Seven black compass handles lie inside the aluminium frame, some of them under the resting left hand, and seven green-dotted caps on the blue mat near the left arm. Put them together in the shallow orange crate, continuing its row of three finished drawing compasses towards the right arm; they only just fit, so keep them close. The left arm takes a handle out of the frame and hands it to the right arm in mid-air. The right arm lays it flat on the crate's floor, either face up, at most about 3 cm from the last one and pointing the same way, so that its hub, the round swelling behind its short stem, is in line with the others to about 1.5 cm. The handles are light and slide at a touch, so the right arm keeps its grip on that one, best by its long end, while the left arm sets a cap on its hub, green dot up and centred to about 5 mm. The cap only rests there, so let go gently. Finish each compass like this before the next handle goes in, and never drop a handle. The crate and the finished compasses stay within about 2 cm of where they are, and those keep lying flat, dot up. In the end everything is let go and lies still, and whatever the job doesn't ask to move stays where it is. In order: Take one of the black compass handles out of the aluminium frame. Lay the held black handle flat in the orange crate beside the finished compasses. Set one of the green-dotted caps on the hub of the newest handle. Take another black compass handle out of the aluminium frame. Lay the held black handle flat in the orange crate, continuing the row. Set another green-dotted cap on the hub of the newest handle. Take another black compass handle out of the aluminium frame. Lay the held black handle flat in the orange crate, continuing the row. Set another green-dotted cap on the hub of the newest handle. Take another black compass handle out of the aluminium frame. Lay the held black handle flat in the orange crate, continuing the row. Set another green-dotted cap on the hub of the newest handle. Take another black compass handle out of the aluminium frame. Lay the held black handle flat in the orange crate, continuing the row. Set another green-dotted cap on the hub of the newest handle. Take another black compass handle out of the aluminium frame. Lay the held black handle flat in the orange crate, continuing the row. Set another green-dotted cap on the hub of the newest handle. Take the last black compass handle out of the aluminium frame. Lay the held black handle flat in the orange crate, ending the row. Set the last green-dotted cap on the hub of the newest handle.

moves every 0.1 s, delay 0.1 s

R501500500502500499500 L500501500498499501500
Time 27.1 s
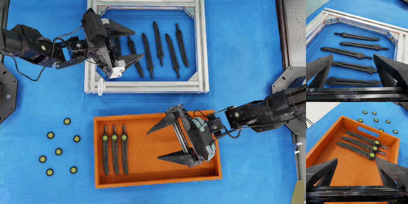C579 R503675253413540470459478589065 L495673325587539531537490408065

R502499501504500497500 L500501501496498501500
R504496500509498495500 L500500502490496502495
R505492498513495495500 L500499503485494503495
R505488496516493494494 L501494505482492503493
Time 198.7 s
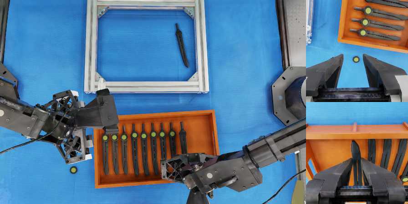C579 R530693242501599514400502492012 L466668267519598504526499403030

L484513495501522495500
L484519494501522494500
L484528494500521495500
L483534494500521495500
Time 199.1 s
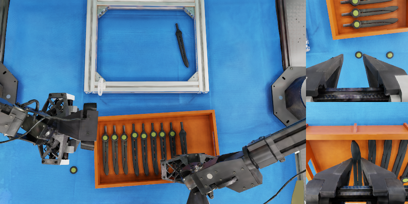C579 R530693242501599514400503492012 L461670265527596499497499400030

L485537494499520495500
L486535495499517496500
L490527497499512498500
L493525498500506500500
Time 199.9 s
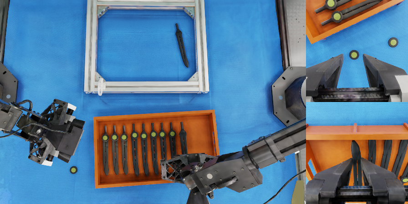C579 R530693242501599514400503492012 L456685261534593488469499405030

L496519501
L497518501
L496518502
L496518502
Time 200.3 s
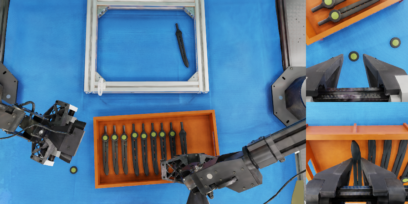C579 R530693242501599514400502492012 L456688261534593488468499405030

L496517502
L496514502
L496512502
L496510502
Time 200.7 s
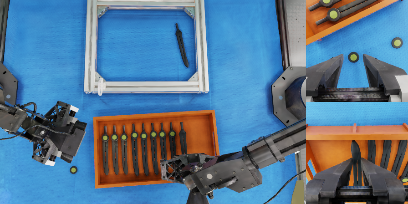C579 R530693242501599514400502492012 L456690261534593488468499405030

L496510501
L496510502
L496510502
L497507502
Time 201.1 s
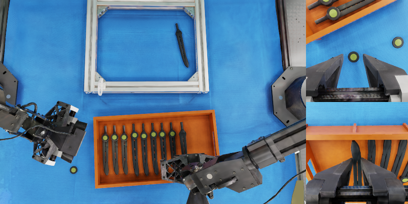C579 R530693242501599514400502492012 L456691261533594488468499405030

L498505501
L499503501
hold
hold
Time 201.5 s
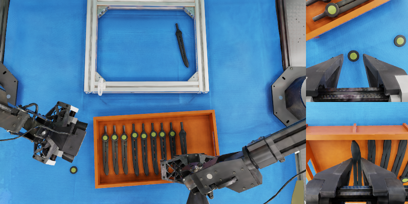C579 R530693242501599514400502492012 L455692262532594489469499405030

hold
R501502500500500500504 L500504500
R500504501 L500509500
R500506501 L499509500
R501509502 L500507501
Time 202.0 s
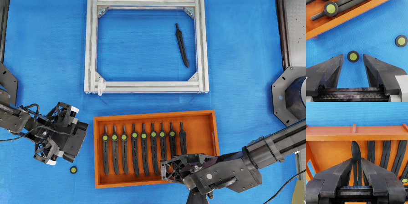C579 R530694242501599514400502492012 L455694262532594489469499405030

R502510503 L500504500
R502510502 L499503500
R503510503
R503509503 L500502501
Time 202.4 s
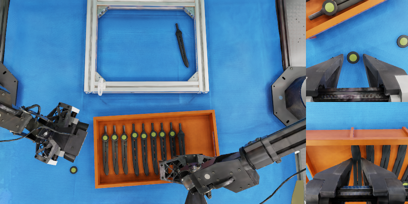C579 R529696241500599514400501492012 L455695262532594489469499405030

R504508503
R503507504 L500501500
R503505504 L500502501
R504504504
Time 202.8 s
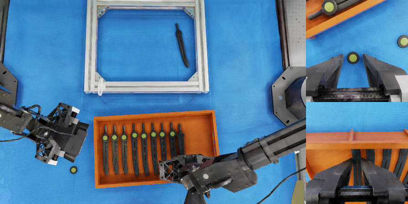C579 R529698241500599513400501492012 L455696262532594489469499405030

R503503504
R503503503 L499502500
R503503504 L499501500500501500494
R503503504 L499501501500501500494
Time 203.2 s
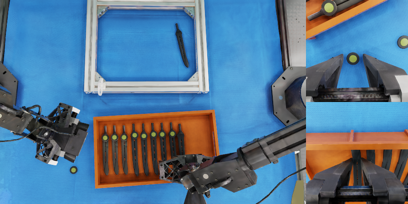C579 R529698241501599514400502492012 L455696261532594488469499405030

R503502503 L499502501501500500487
R501501502 L499501501501500500487
L499501500500500501488
L498501500500501501489
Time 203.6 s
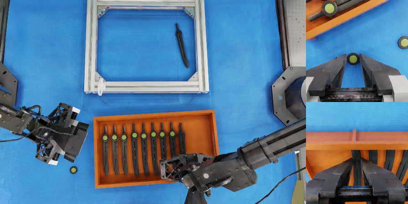C579 R530699242501599514400502492012 L456696261533594488468499405020

L499501501500500501494
L499501501500500500494
L499493501500500500494
L499486501501500501504
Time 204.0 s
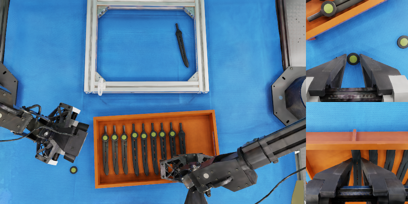C579 R530699242501599514400502492012 L455696261532594488468499405020

L500471500
L504459498
L507463497499500497500
L513472497498502497500
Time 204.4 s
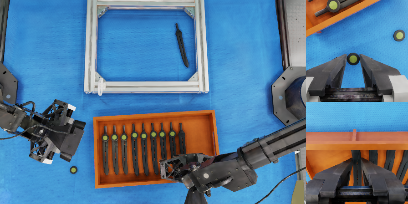C579 R530699242501599514400502492012 L454687263530595490469500405020

L519477497498505496500
L531483500498510495500
L541487502497514494500
L547492503496516495500
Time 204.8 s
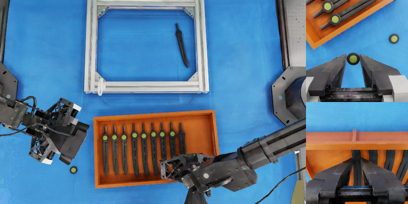C579 R530699242501599514400502492012 L459684262530594486457500410020

L549493503495516495500
L549493503496511496500
L548493502496507496500
L548493503497503497500
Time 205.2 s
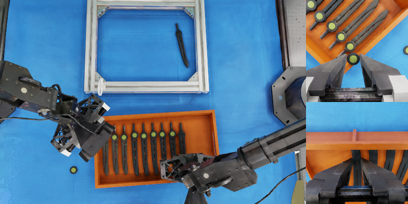C579 R530699242501599514400502492012 L473683263529593477439500421020

L548493503
L548492504
L548492505
L548491505
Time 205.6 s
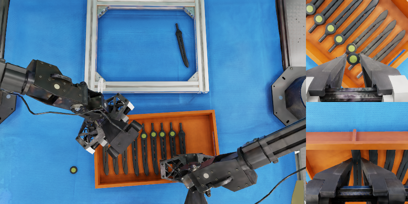C579 R530699242501599514400502492012 L490684264529592474438498422020

L549490506
L549490506
L549490507
L548490507500499497500
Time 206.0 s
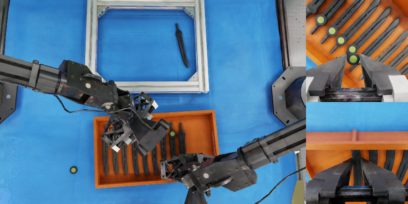C579 R530699242501599514400502492012 L504685265528592474437498423020

L545490507500498497500
L534489505500498497500
L529490505499499497500
L528490504499499496500
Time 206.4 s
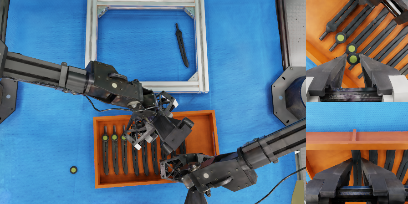C579 R530699242501599514400502492012 L515686266528593475437498422020

L527490504499498496500
L524489505500499496500
L521488505500499497500
L515487504500499497500
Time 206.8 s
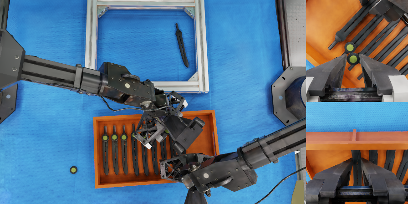C579 R530699242501599514400502492012 L520688266528593475437498423020

L513487504500498497500
L515487504499498496500
L516488504499498496500
L516489504499498496500
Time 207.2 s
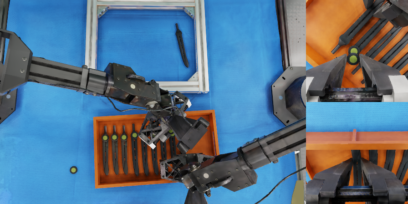C579 R530699242501599514400502492012 L523689267527593475437498422020

L515487504499499496500
L512485503499499496500
L510484503499499496500
L509483503500499496500
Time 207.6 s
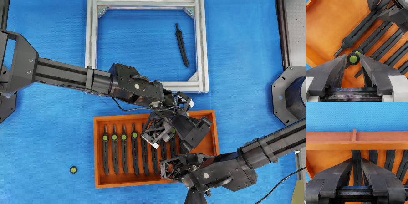C579 R530699242501599514400502492012 L524690267527593475437497422020

L509484503500499496500
L509483503500499496500
L507487503499499496500
L505489503500499497500
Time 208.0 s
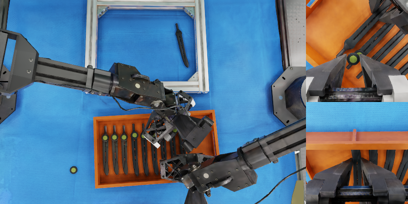C579 R530699242501599514400502492012 L525689267528593475437498422020

L504489501
L502491500
L502493499
L501496499
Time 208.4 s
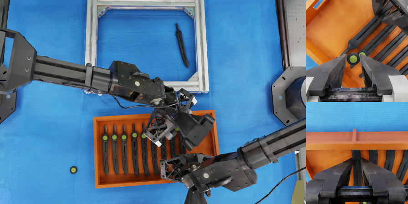C579 R530699242501599514400502492012 L526687268531592475438500422020

hold
hold
hold
hold
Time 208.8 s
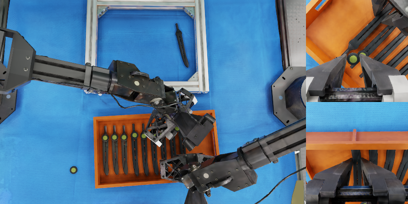C579 R530699242501599514400502492012 L526686268531592475438500422020

hold
L504504494
R500501500 L510505488
L511512488
L507522487
L502525491500501503500
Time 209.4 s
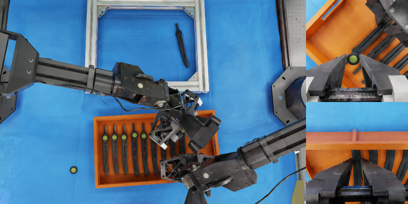C579 R530699242501599514400502492012 L530686265533591475439501421020

L500522495
L499519497
L498517498
L498515498
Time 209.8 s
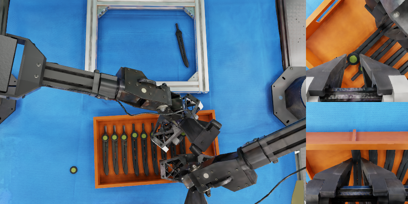C579 R530699242501599514400502492012 L531689265533591475439500421020

L497514498
L497513498
L497513498
L497513498
L497513498
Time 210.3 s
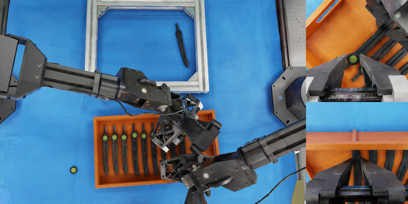C579 R530699242501599514400502492012 L531690265533591475439500421020

L497510499
L499506498
L499502498500501500514
L500500499500501500509
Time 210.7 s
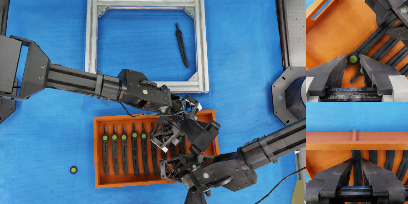C579 R530699242501599514400502492012 L530692264531592475438499421023

hold
hold
L500492499
L500485500
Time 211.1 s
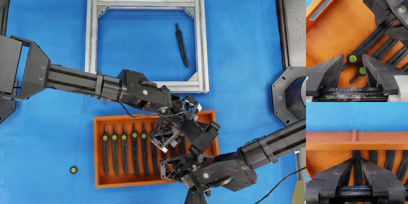C579 R530699242501599514400502492012 L530692264530592475438499422029

R500500500501500500514 L501470503500499500500
R500500500500500500511 L502457506
R500500500500500500507 L503459506500498497500
R499498500 L503468514501492498500
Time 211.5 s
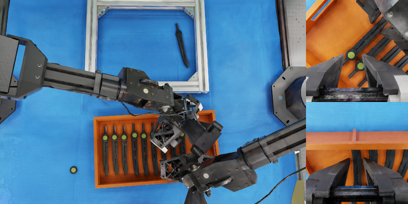C579 R530699242501599514400502493022 L529687264528593475438498422029

R498497500 L504476522501487500500
R496494500 L504480527502482501500
R494491499 L504483532502479502500
R495489499 L503486534502477502500
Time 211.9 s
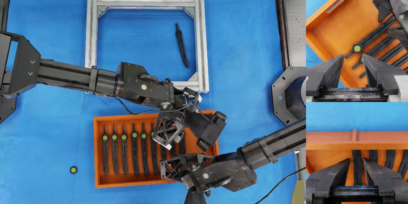C579 R530699242502599515400503493022 L529683270528594482454497412029

R495488499 L503485533502477503500
R496482500 L504485534502477503500
R495476499 L504486533502477503500
R496464504 L503489534501477503500
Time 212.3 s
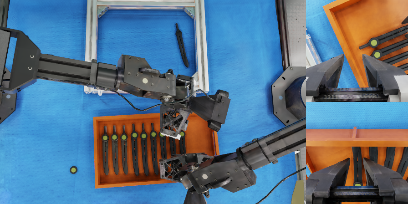C579 R530696242504599516400505493022 L529681280526596491480496402029

R497455509498500503500 L501493533501477504500
R502453513498500503500 L501496531501480504500
R508454516 L500499527500483504500
R514456517500501502500 L500499525500484504500
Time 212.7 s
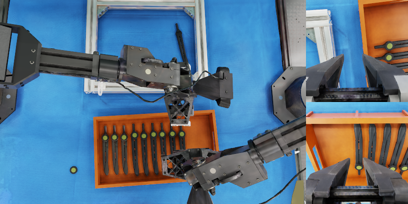C579 R531685246502599515400503493022 L529679287524597496502496400029

R511470511 L501500519500489502500
R519476509500501501517 L501499521500487503500
R527478509500501501517 L500499525500483504500
R524480506500501501509 L500499523500486503500
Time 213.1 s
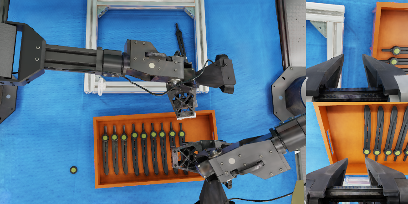C579 R538675251502599515400503495037 L529679293519598499521495402029

R523487502 L500499527500484503500
R526493499 L500499529499480504500
R521495498 L500499532498477505500
R513496498 L500498534498477505500
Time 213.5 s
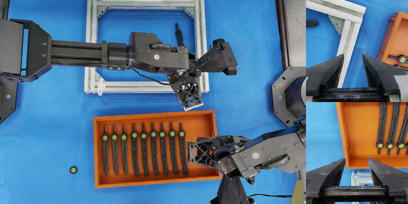C579 R546673251502599516400503495038 L528680300514599500541494409029

R506497499 L499499535498477504500
R503496499 L499498534497477504500
R501496498 L499498533497476504500
R501496498 L499499533497476504500
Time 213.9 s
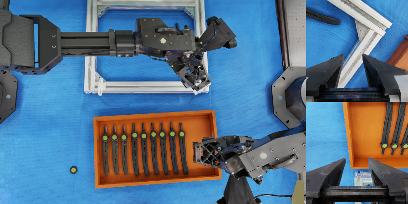C579 R547673252502599516400503495038 L527680309509600499565493424029

R501496498 L499498533496477503500
R501496498 L499498532496477502500
R501497498 L499498534496477502500
R501498498 L498498534496476503500
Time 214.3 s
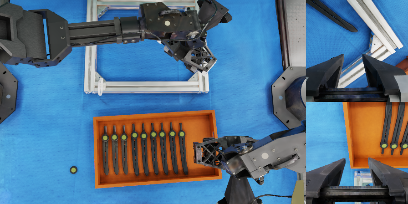C579 R547673251502599516400503495038 L527680316507600496581492442029

L498498532495476502500
L498498533495477502500
L498498532495477501500
L498497532495477501500
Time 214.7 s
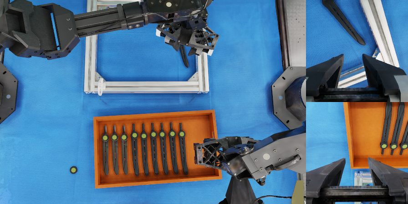C579 R547672251501599516400502494038 L527680325506599491594491467029

L498501532495477500500
L498504532495477500500
L498508529496479499500
L498509525497482499500
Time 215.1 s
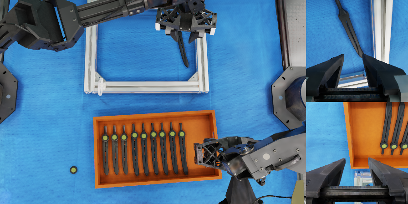C579 R547672251502599516400502495038 L526682334510599486599490497029

L498509520498486499500
L496510515498489501500
L495510513498491501500
L496509511498492501500
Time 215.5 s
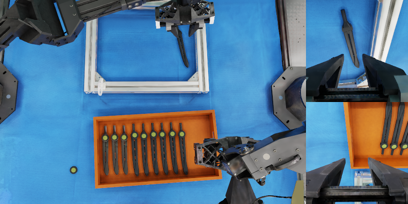C579 R547672251502599516400502495038 L526685338513598485599488511029

L496509510499492501500
L495510510499491501500
L495509509499492501500
L495505509499494500500
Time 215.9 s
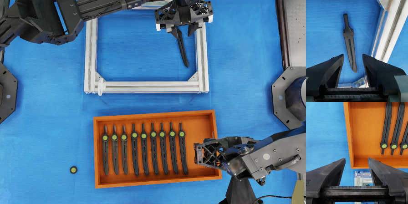C579 R547672251502599516400502495038 L526689338514598484598489518029

L495502508500496500500
L496499508
L496496508
L496494507
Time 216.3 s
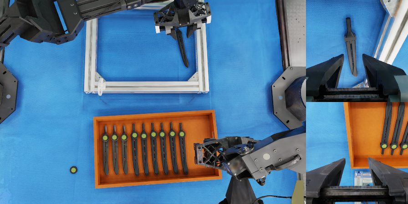C579 R547672251502599516400502495038 L526691339515598483597489520029

L497494507
L496494507
L496494508
L498493507
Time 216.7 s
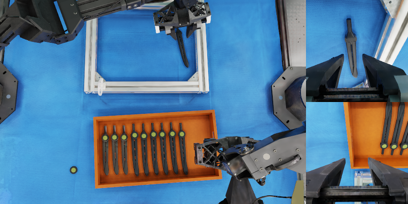C579 R547672251502599516400502495038 L526691339514598483597489521029

L499492504
L500493502
L500494500
L500498500
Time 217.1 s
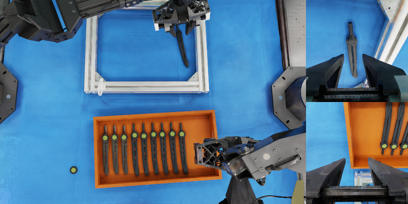C579 R547672251502599516400502495038 L525690340515598484597489522029

hold
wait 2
L501506494499499501500
L502512488499498502500
L502518489
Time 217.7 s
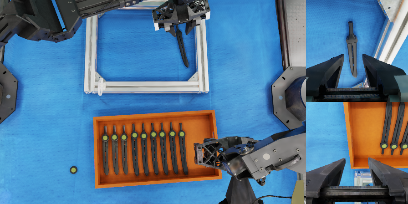C579 R547672251502599516400502495038 L525690340515598484596489524029

L502522490
L501522492
L499522493
L499520493499502503500
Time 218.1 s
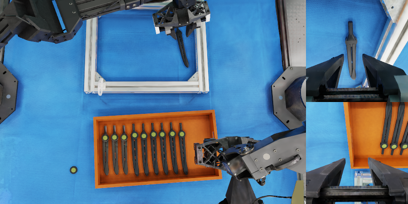C579 R547672251502599516400502495038 L526692339516598485596488525029

L499518494499502503500
L499517494499501502500
L501515494
L501514494
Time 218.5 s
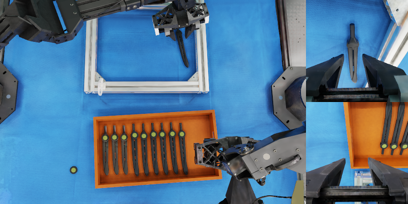C579 R547672251502599516400502495038 L526694339515598485596489525029

L499514493499502502500
L499514493499502502500
L499514494
L499514493499502502471
L499514493499502502471
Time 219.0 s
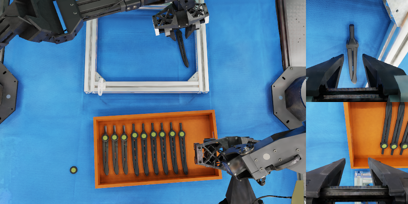C579 R547672251502599516400502495038 L526695339515598485596489525015

L499512494499501502485
L500507496
L500507497
L500506497
L500499497
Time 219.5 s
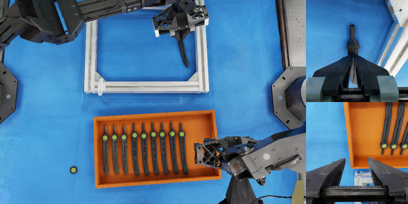C579 R547672251502599516400502495038 L526696339515598484596489524000

L500492497
L500479497
L502467499
L501470497501501499500
